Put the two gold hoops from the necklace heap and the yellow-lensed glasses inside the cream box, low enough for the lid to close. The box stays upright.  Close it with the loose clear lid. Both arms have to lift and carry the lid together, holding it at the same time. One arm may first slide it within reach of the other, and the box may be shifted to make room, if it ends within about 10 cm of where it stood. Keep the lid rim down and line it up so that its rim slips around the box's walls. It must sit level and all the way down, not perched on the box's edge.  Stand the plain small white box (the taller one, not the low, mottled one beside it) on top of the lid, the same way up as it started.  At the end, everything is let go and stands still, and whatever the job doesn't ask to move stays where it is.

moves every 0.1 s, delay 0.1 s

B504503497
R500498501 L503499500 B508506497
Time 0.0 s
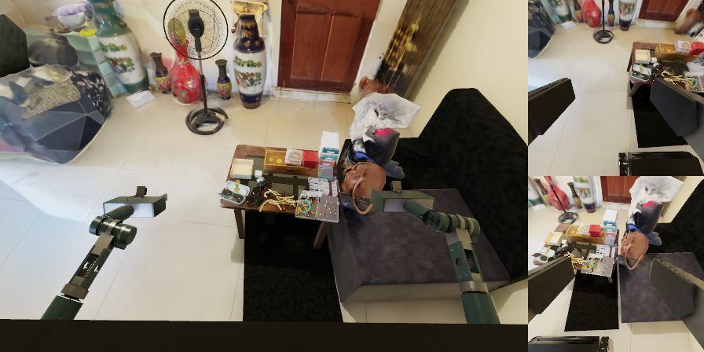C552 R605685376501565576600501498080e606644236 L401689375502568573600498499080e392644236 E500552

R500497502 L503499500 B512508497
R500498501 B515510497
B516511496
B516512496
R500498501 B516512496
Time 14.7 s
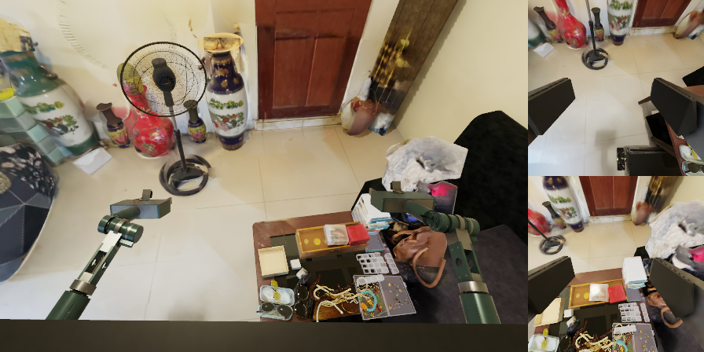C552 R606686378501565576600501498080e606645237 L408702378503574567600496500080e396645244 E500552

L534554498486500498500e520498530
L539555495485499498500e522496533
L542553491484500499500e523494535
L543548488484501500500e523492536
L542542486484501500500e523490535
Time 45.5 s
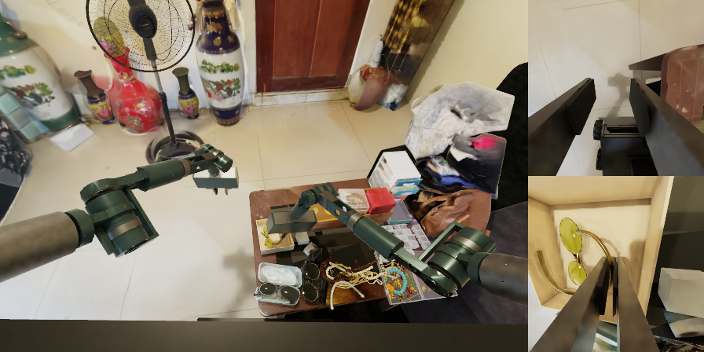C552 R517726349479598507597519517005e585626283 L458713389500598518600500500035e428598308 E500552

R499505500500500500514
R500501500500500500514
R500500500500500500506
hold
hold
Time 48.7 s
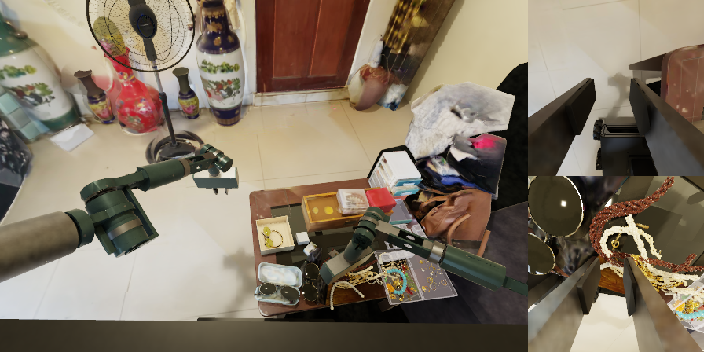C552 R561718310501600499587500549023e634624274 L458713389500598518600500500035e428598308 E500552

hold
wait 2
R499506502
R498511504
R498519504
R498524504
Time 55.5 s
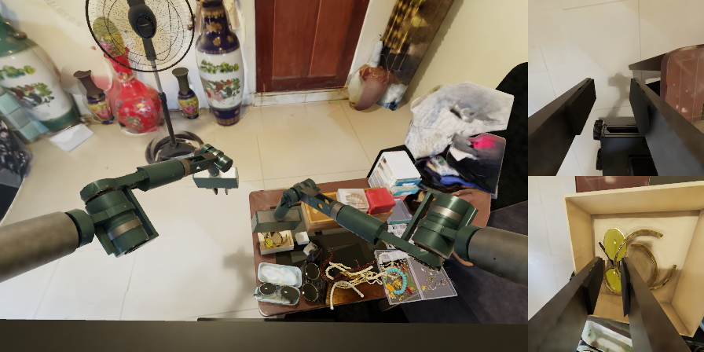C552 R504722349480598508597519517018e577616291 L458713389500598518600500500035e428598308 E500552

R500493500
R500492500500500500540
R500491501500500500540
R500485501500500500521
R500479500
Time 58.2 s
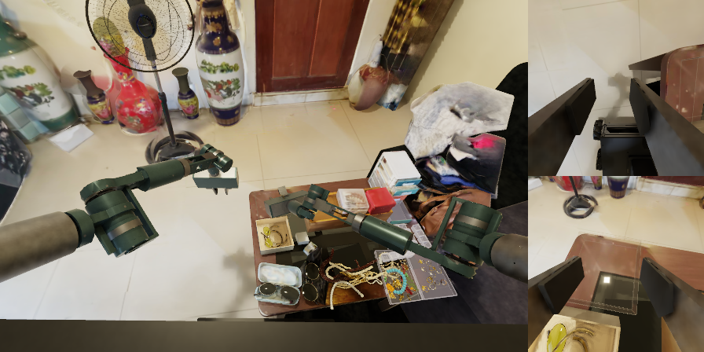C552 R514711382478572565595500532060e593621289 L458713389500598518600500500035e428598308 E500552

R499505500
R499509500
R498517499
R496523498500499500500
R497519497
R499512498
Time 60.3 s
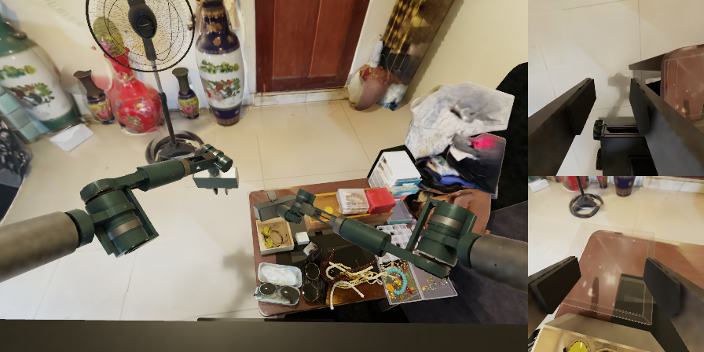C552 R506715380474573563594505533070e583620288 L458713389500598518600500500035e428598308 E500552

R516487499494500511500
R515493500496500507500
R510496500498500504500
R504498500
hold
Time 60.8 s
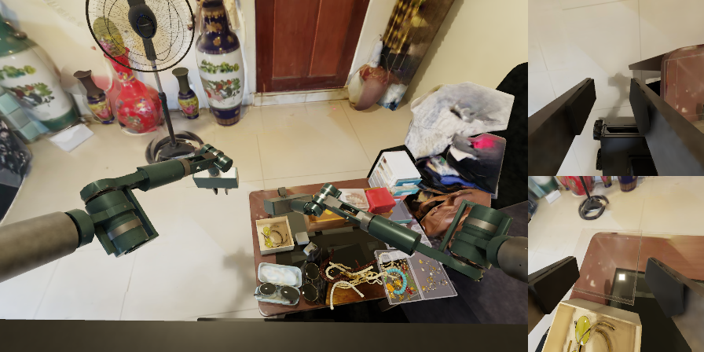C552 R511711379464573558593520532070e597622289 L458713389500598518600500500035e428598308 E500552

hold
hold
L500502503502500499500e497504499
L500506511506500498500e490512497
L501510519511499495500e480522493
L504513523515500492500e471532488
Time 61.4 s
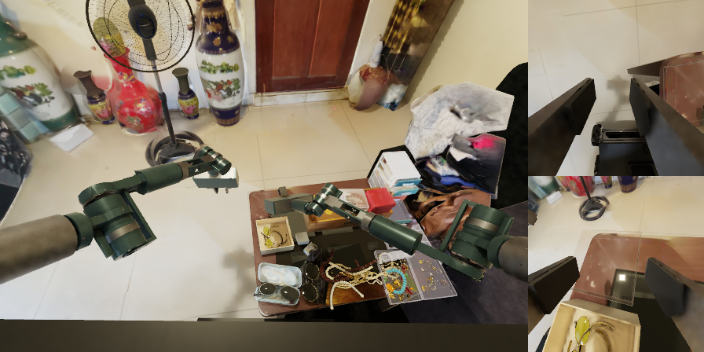C552 R511711379464573558593520532070e598622289 L459714395504596528600496501035e423604305 E500552

L508514518517501490500e465538482
L516510510518503487500e459542476
L522506496517505484500e454542470
L528500480515507481500e453539466
L533494465512509480500e454534464
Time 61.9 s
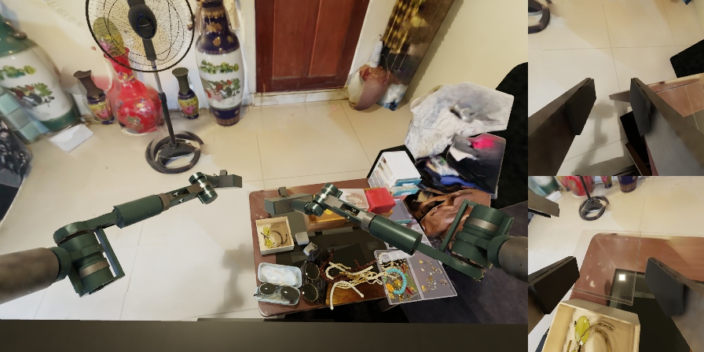C552 R511711379464573558593520532070e598622289 L468716400528580554596473490035e406620296 E500552

L533490455509509481500e459527465
L530488452506509484500e466520469
L523490457503508488500e474514476
L513494472501505492500e485508486
L504499489500502497500e494504494
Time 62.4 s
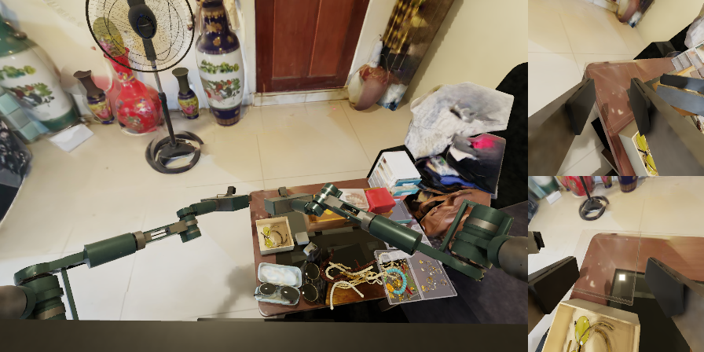C552 R511711379464573558593520532070e598622289 L484709379558559556580448471035e389631281 E500552

L500501498
hold
hold
hold
R500504500502500500507 L502506499499499501500
R500508500504500500507 L504511498498499501500
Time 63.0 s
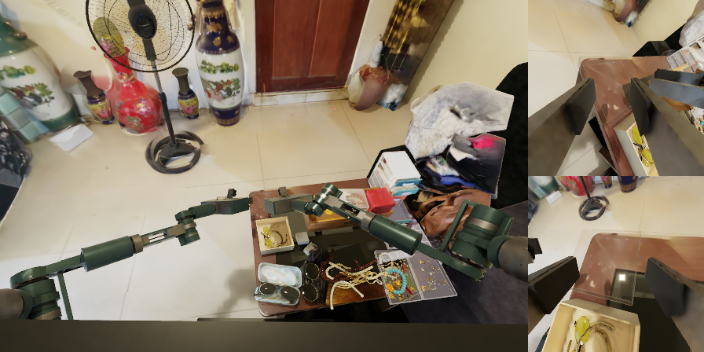C552 R511711380464572559593519533074e597623288 L485710378558559556580448471035e388632280 E500552

R500508499 L504509498
R500509498502501501500 L503509498498500500500
R500509499 L502510499
R500510497502500500500 L502509499499499501500e510504497
R500508499 L502509499e510505495
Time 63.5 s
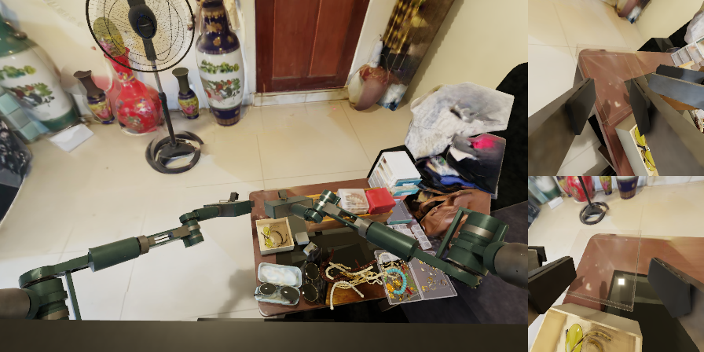C552 R511715380464569563593518533076e596625286 L486714377558561554581448473035e391632280 E500552

R500508499502501501500 L503508499
R500507500 L502507499499500500500
R500507498501500500500 L501507499
R500505499 L501507499499500500500
R499505499501500501500 L501505500
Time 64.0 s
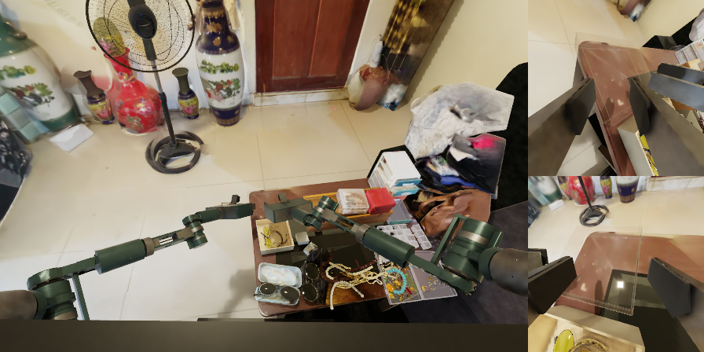C552 R511718380464567565593517534076e593626284 L487718377557562554581448475035e395633279 E500552

R499504500 L501504500
R500505499 L501504500e507504496
R500505499 L500505500e507503496
R500506500 L501505500
R500505500 L501505500
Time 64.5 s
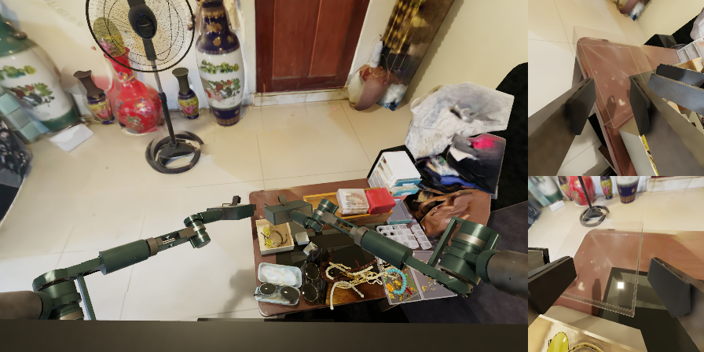C552 R511720379463566566592518534076e592627283 L488720377557562554581448474035e398633279 E500552

R498503500 L501503500
R497501500 L502501500
R496500499 L504500501
R496501499 L504501501
R496501499 L504500501
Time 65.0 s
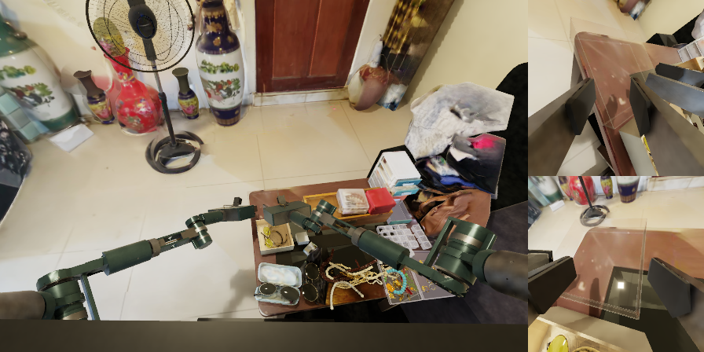C552 R509721379464566566592518534076e590627283 L489722376557562553581447475035e399633279 E500552

R497501499 L503500501
R498500500500500500495 L502500500499500500495
R499500500500500500495 L501500500499500500495
R499500499500500500495 L500500501500500501495e503503496
R500501499500501500495 L500500500500499500495e504504495
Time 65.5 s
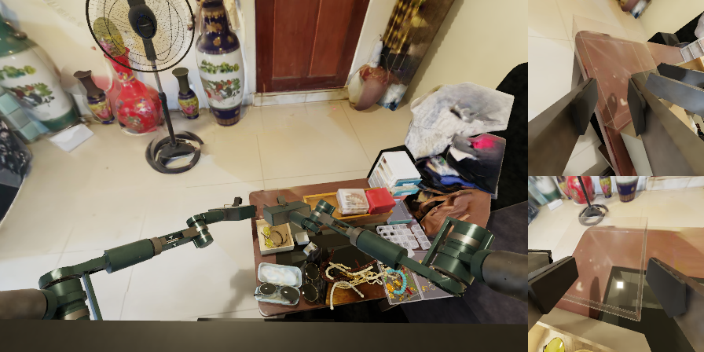C552 R510722380465567566593517533071e589626283 L488723377556564553582448475029e400633280 E500552

R500501500500500500495 L502500499500499499495
R499500499500500500495 L501500500500500500495
R499500500500500500495 L501500500500500500495
R498501499500500501495 L502499500500500500495
R499500500500500501495 L501500500500500499495
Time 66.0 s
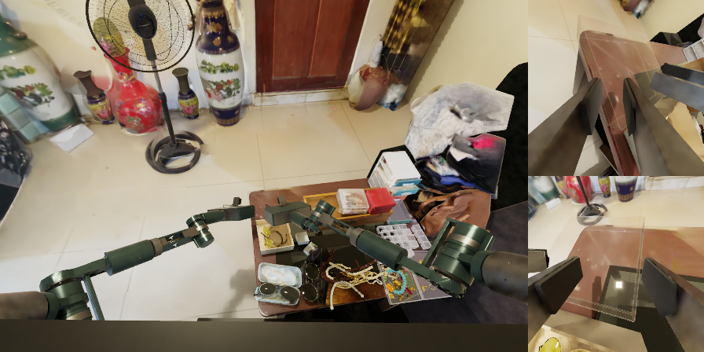C552 R511722380466567566593516533061e589627282 L487723377555564553583449477020e401634278 E500552

R499500499500500501495 L501499500500500499495
R498500499500500500495 L501499500500500500495
R498500499499500500495 L502499500501501500495
R498500499499500501495 L502499500501501500509
R498499500500500501495
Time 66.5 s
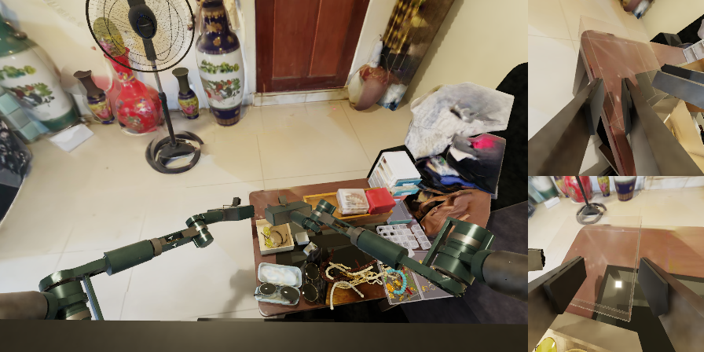C552 R512722380466567566593515533053e589626283 L487723377555564553582448477017e400634278 E500552

R497499499500500501495
R497500499500500501495
R497500499500500501495
R497500499500500501495
R497500499500500501495 L502499500
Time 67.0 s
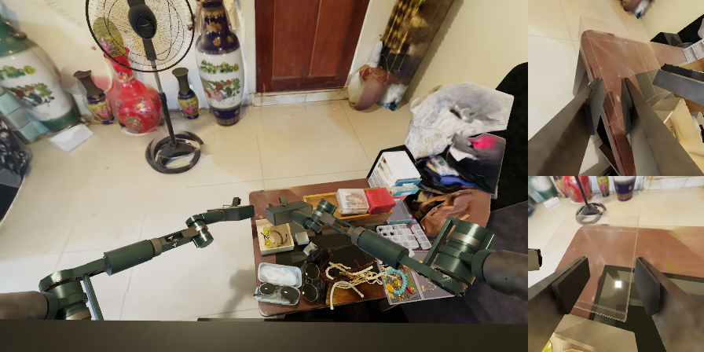C552 R512723380466567566593515532046e589626283 L487723377555564553583449477017e400634278 E500552

R497499499500500501495 L502499500
R497499499500500501495 L502499500
R497500499500500500495
R496500498500500500495 L502499500
R496499498500499501495 L502499500
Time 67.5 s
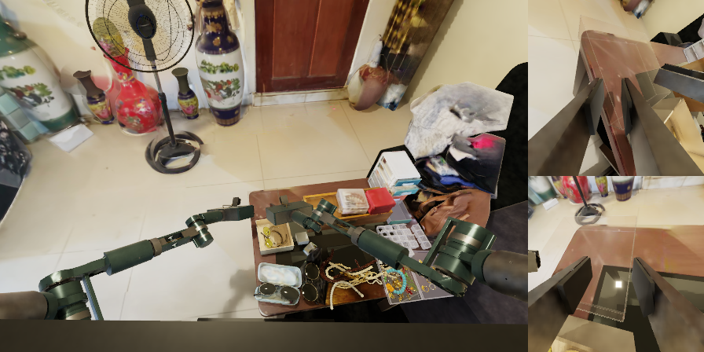C552 R513723381467567566594516531041e589626283 L487723377555564553583449477017e400634278 E500552

R496499498500499501509 L502499500
R496499499501499500495 L502500500
R496500499501499500495 L502499500
R496500498500499500495 L502499500
R496499498500499500509 L502499500
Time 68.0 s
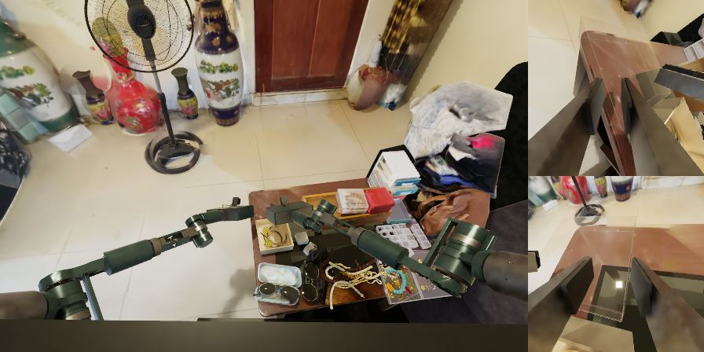C552 R513723381467567566594516530038e589627283 L487723377555564553583449476017e400634279 E500552

R496499499 L503499500
R496500498 L503499500
R497500498 L502499500
R497499499 L502499500
R496499499 L503499500
R496500498 L502499500 B501501505
R496500498 L502499500 B501501506
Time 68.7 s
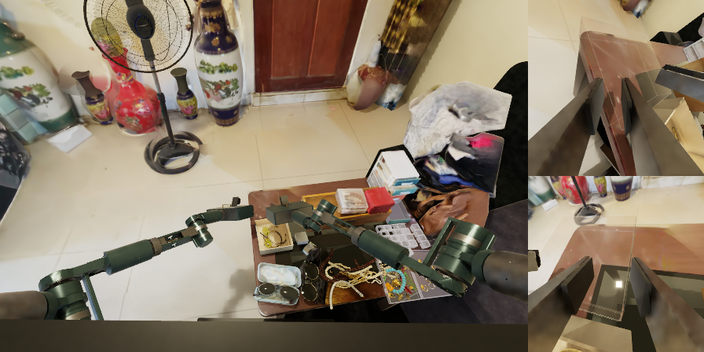C552 R513723380467567566594516530038e590627283 L486723377555564554583449476017e400634279 E500552

R496499499 L503499500 B501501507
R497499499 L503499499 B501501507
R497493499 L503493500 B501501507
R496487499 L503487501 B501501507
R496490499 L503489500 B501501508
R497490500 L503489500 B500501509
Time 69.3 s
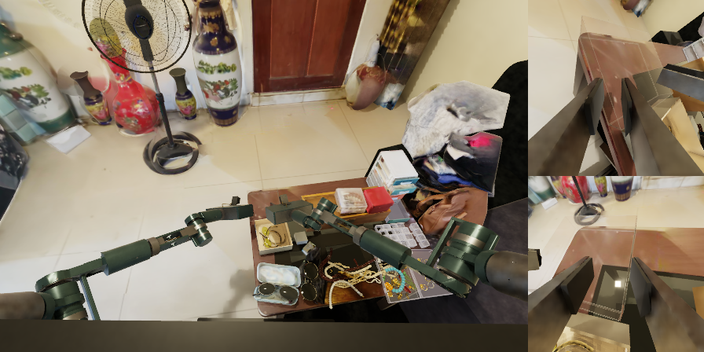C552 R513720380467568566594515531038e591627283 L486722377554565553583450477017e398634278 E500552

R497487499 L503486501 B500501509
R497484500 L503484501 B501501505
R496484501 L502484501
R496486501 L502485501
R497486497 L504485498e499506490
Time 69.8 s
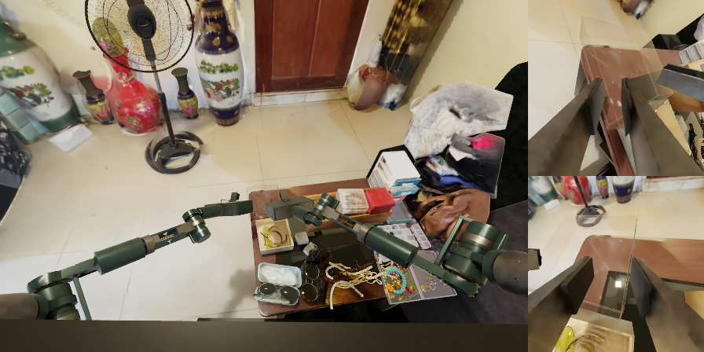C552 R512713380467568566594515531038e596627283 L486714377554565553583450477017e395634277 E500552

R498486493 L504485494e500508486
R499487492 L505486492
R498487492 L505486493
R498492490 L505491490500499499500
R499498487500498501500 L505497487
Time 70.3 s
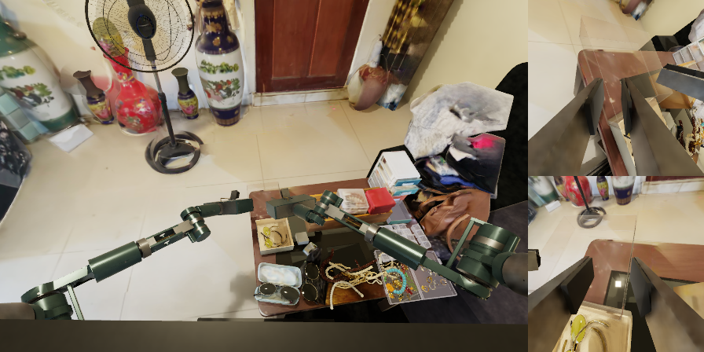C552 R513708378467568566594515531038e601628281 L487709374554565554583450477017e394637272 E500552

R499500484 L506500485
R500500485 L506499485
R499500486 L506499486
R499500485 L506499486500499499500
R499499485 L506498486
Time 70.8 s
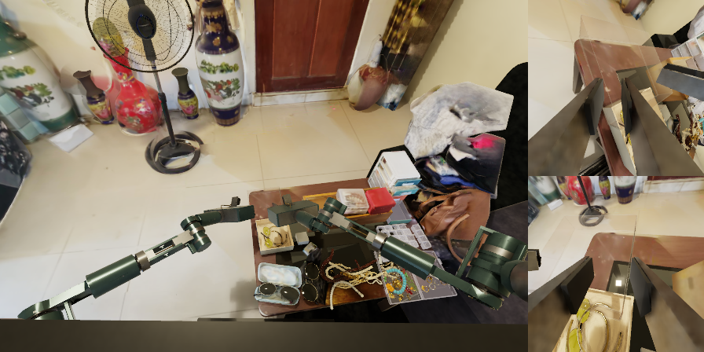C552 R514708370466568566593515532038e606630277 L488709367553565554584450478017e394640264 E500552

R499500485 L506498485
R499500485500498501500 L506499486
R499499485 L506499486
R500500485 L506499486500500500500
R499499485 L506499486
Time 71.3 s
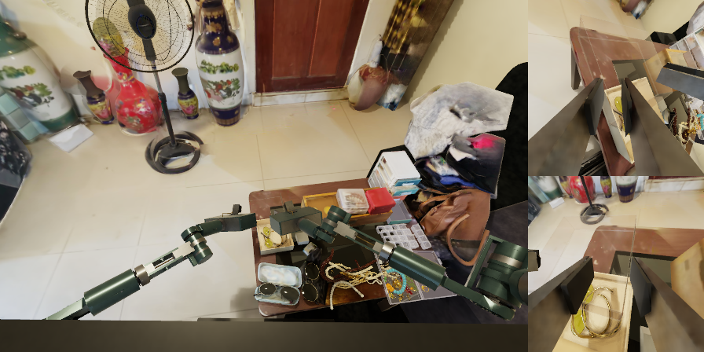C552 R516708363466568565593515534038e611632273 L490709359553565554584450479017e395643256 E500552

R499500485 L506498486500499499500
R499500485499499501500 L505498486
R499500486 L506498487
R498499491 L505499491
R497499491 L504499492
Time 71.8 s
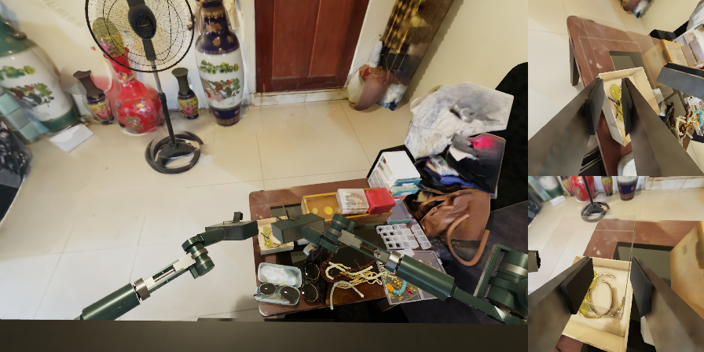C552 R517708358465568564593515534038e614634270 L491710353552566555584450480017e396645250 E500552

R498499490 L505498492
R498499490 L505498491
R498499490 L505498492500500499500
R497499491500499502500 L504499493
R497499492 L504499493
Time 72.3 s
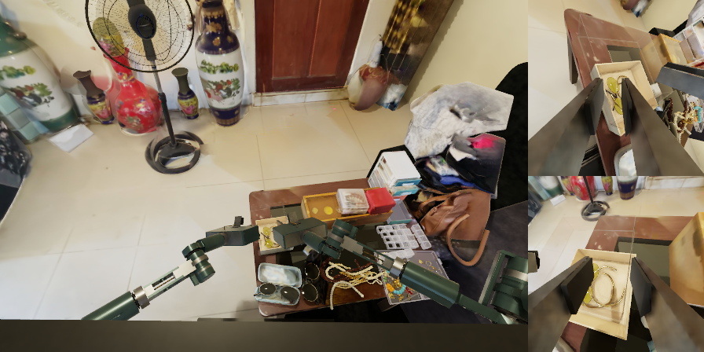C552 R518708354465568564593515534038e615635267 L492710349552566555584450480017e397646246 E500552

R498499493 L504498494500499500500
R497499493 L504498495
R497499494 L504498495
R497499494 L504498495
R497499495 L504498496
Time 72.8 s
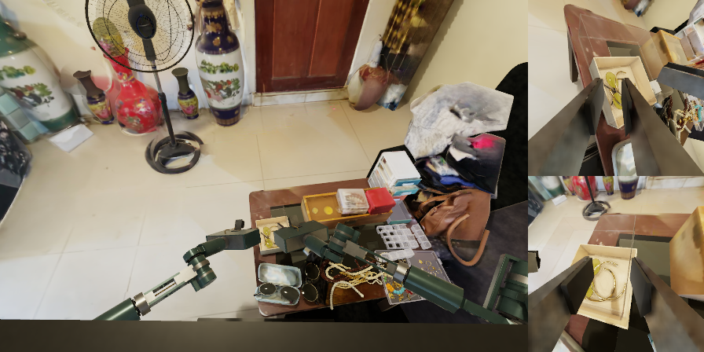C552 R518708351465568564593515535038e617635266 L492710346551566555585450481017e398646242 E500552

R497499495499499501500 L504499496
R497499494 L504499496
R497499494 L504498495
R497499494 L504498495
R497499494 L504498495
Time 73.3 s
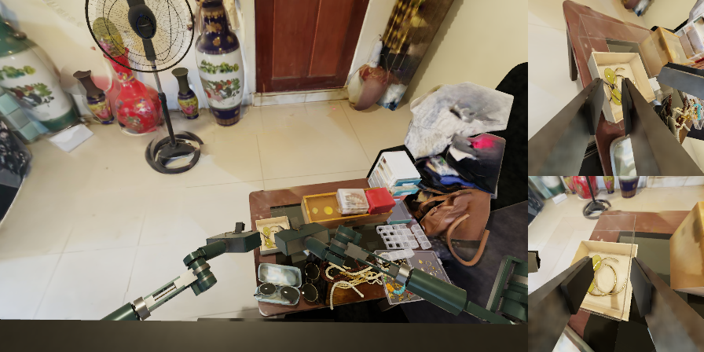C552 R519709349465568564592515535038e618635265 L493710344551566555585450481017e399646240 E500552

R497499493 L504498495
R497498494 L504499496
R496499496 L503498498
R496499498 L503498499
R496498498 L503498500
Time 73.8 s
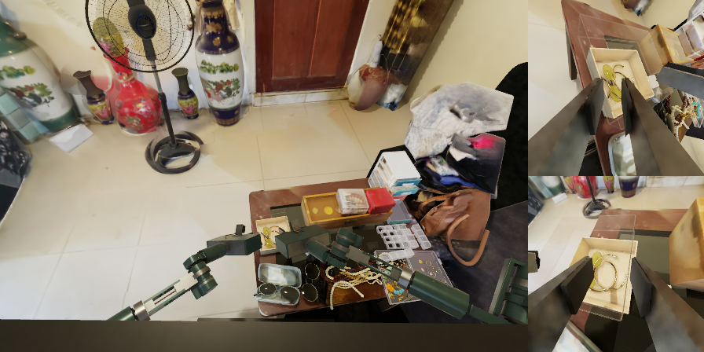C552 R519709347465568564592515535038e619635263 L493710342551566555585450481017e399647239 E500552

R496499498 L502498500
R496499498 L503498500
R496498498 L503498500
R496498499 L503498500
R496499499 L503498500
R496499498 L503498500
R496498498 L503498500
R496498499 L503498500
R496499498 L503498500
R496499498 L503498500
R498500498 L505499500
R500501498 L507500500499501500500
R501501498499500502500 L507500499
R500501497 L507499500
R500501497500501502500 L507500500
R500501497 L507500500500501500500
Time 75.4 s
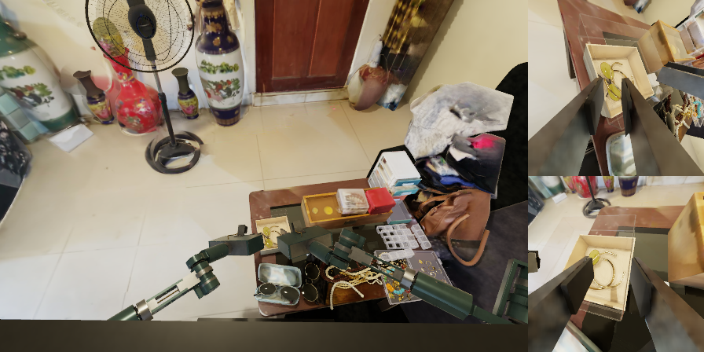C552 R521710346465568564593516534038e620635263 L495711341551567554585451481017e400647240 E500552

R500501497 L507500500
R498502498 L505500500
R497503499 L504502500e498500504
R496503499 L503503500e498500505
R496501498 L503501500
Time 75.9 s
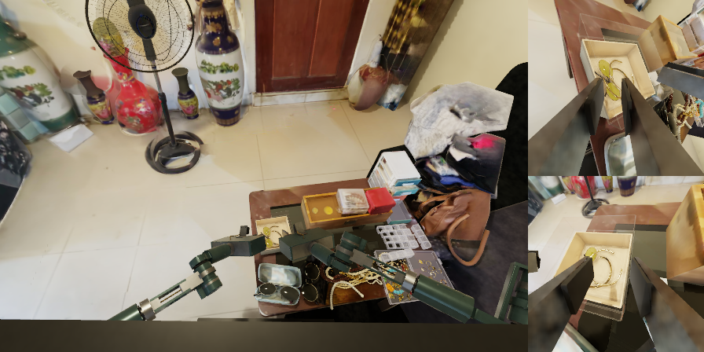C552 R522712346465568564593516534038e621636262 L496713341551568553585451481017e401646241 E500552

R496501498 L502501500
R496503499 L503502501
R496502499 L503501500
R496500498 L503499500
R496499498 L503498500
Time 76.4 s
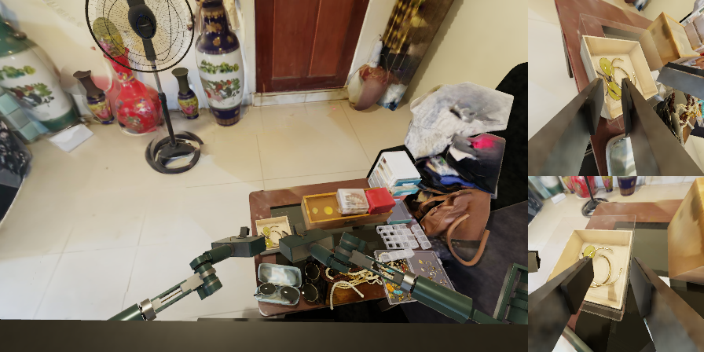C552 R522713346465568564593516534038e620636261 L496714341551568553585451481017e401646241 E500552

R496499499 L503498501
R496498499 L503498501
R496498498 L502498500
R496499498 L503498500
R496499499 L503498500
R495498499 L503498500
R496498499 L503498501
R496498498 L502498500
R496499498 L503498500
R496499499 L503498501
R496498499 L503498500
R496498499 L503497500
R496499499 L503498500
R496498498 L503498500
R496498498 L502498500
R494500498499500502500 L501499500
R492502498 L499500500500501500500
R493504498 L499503500
R494506499 L501505501
R495508499 L502507500
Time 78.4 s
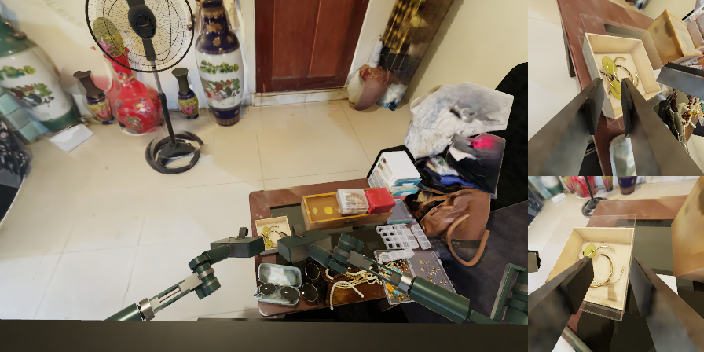C552 R521715346464569563593517534038e619636261 L495716341551568553585451481017e400646242 E500552

R496508499 L502507500
R496507498 L503506500
R496506498 L503505501
R496502499 L503502501
R496499499 L503499501
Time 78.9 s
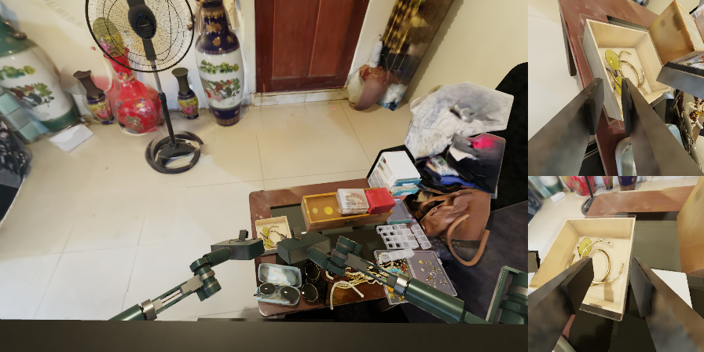C552 R521719346464569563593517534038e617637260 L495720341551568553585452480017e401646242 E500552

R497498499500500502538 L502498500501500500515
R498498499500500502538 L500498500501500500515
R500498499500500501517 L499497500500501499505e493500504
R505500500 L496499499e490500504
R504500500 L495500499
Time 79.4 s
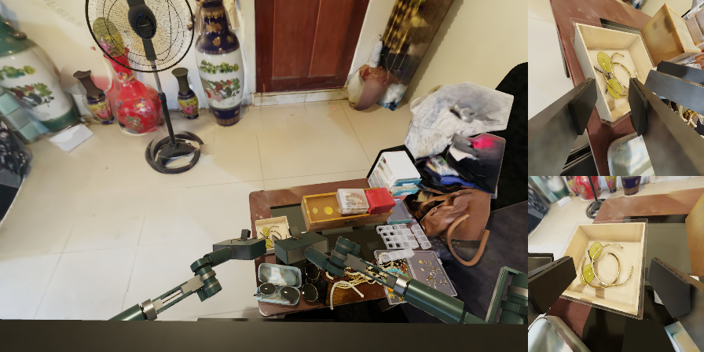C552 R518717345461567563591521535076e617637260 L497717341553566553584450478032e400646242 E500552

R503500501 L497500499
R502498501 L496496499
R502495500 L495491500
R502494500500500500495 L492490499
R502494500500500500495 L491491498
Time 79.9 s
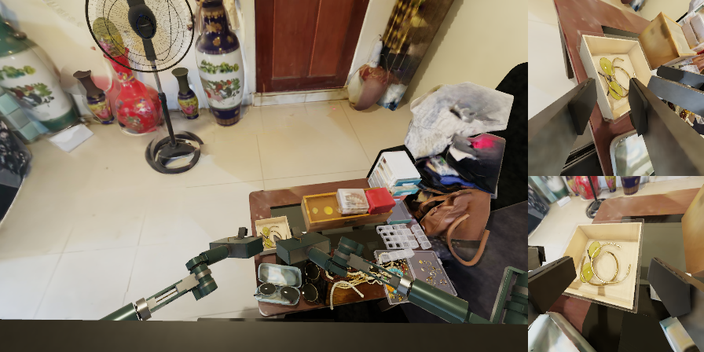C552 R519716344461567563591521534075e619637260 L495714341553566553584450478032e397646242 E500552

R501493500500500500495 L490491498
R501493501500500500495 L490491498
R501493501500500500495 L490491498
R502493500500500500495 L489492498
R502493500501499500495 L488493498
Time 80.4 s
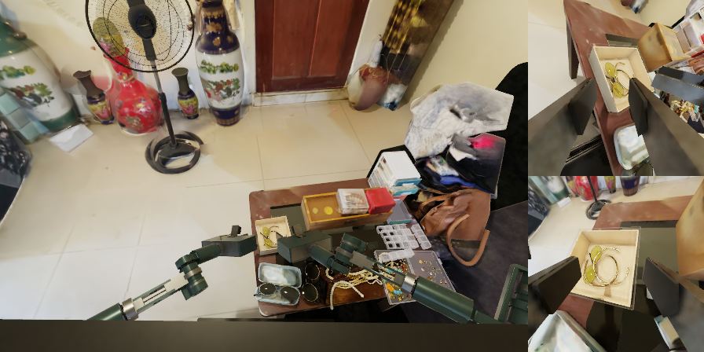C552 R520712344461567563591522534064e621636261 L489709340553566553584450479032e390645241 E500552

R501494500501499500495 L487494498
R502494500500500500495 L488494498
R501493500500500500495 L488493498
R501494501500500500495 L488494498
R501495501 L489495498
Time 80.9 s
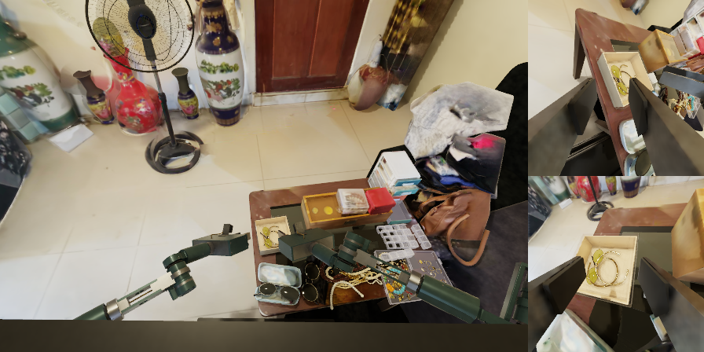C552 R521708345460567563591522535053e623635262 L483705339553566553584450479032e384644241 E500552

R501497500 L494497498
hold
hold
hold
R500499504500501499500e497501500
R502495514501502496500e489504500
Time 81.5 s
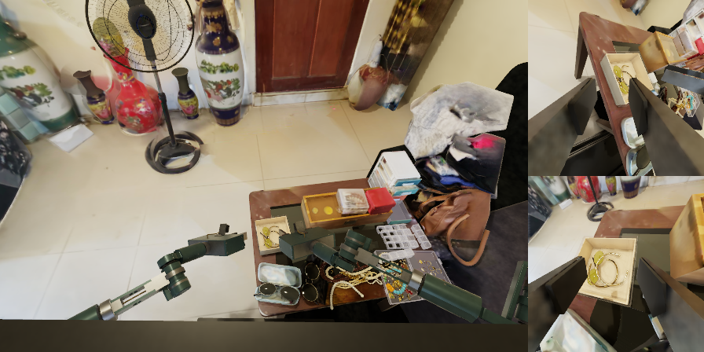C552 R521707345461567563591521535053e622635262 L481704339553566553584450479032e381644240 E500552

R503491526502504493500e479507499
R507489535501507491500e469509498
R511488536498508489500e461509498
R516491532494508488500e456508497
R519495523490508488500e451507496
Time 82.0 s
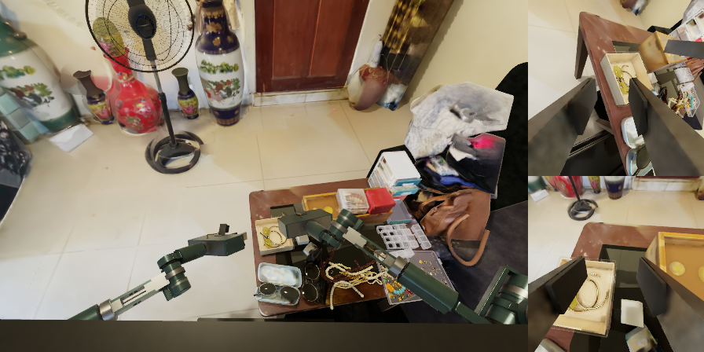C552 R527701362482574565597502525053e606638261 L481704339553566553584450479032e381644240 E500552

R521502511486507489500e449504495
R518508497481505491500e449501495
R515513483478504494500e451498496
R508513473477502497500e455496495
R503514467478499499500e461494495
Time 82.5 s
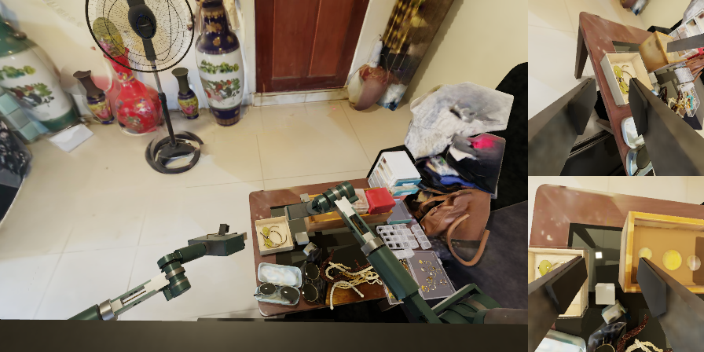C552 R537705358500593536598493519053e583639259 L481704339553566553584450479032e381644240 E500552

R498511467481498502500e468494496
R496508472485498503500e476495497
R496505483491499502500e486496499
R497502494497500501500e494499500
hold
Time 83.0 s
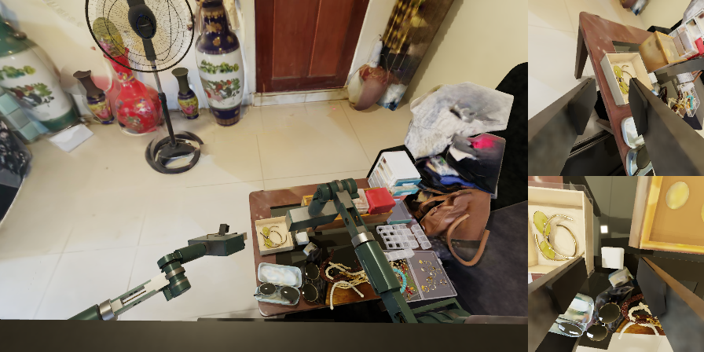C552 R536709347497599514597500522053e571636258 L481704339553566553584450479032e381644240 E500552

hold
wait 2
R501506498
R502511497
R502522494500501500500e515504502
R503532493500502500500e518505503
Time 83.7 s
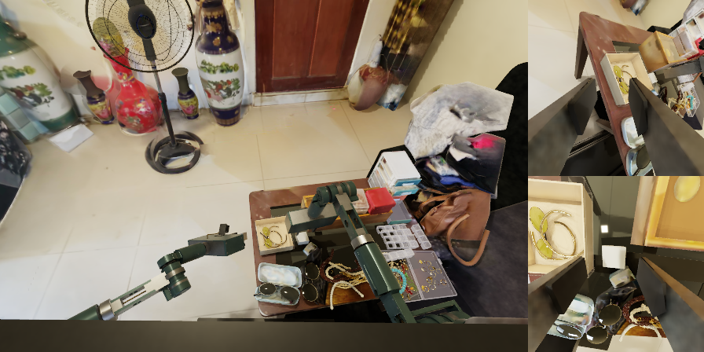C552 R536712346497599514598500522053e571637258 L481704339553566553584450479032e381644240 E500552

R505523495
R501517500
R499520504
R499517504e508497514
R499510505e510497515
